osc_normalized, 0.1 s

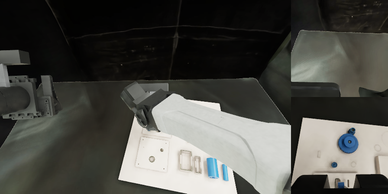R 330 -88 65, 53 -26 -81, -21 -96 17, 9. L 334 249 215, 73 1 -69, -1 -100 -2, 74. Camera 86 -31 546, 63 -3 -78, -7 -100 -2

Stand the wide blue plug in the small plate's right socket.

[-0.001, 0.005, -0.019, 0.001, 0.007, -0.001, 1.00, 0.000, 0.000, 0.000, 0.000, 0.000, 0.000, -1.00]
